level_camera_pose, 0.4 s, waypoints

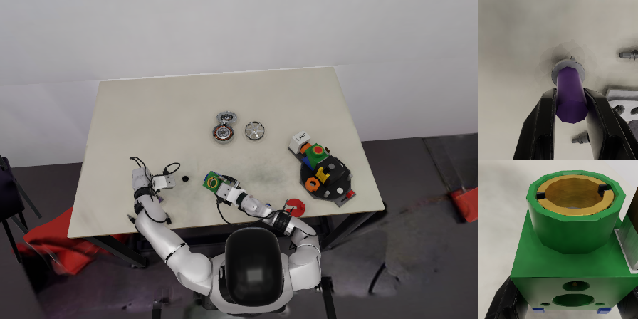R -70 976 447, -74 27 62, 50 -41 76, 63. L -310 992 405, -1 100 1, 34 1 -94, 21. Camera 1049, 0 87 50, 100 0 0
R482744362426527562550459576063 L422748351499600501534501406021

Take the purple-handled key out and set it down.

R482744362426526562549459576049 L423751351500600500533500406011
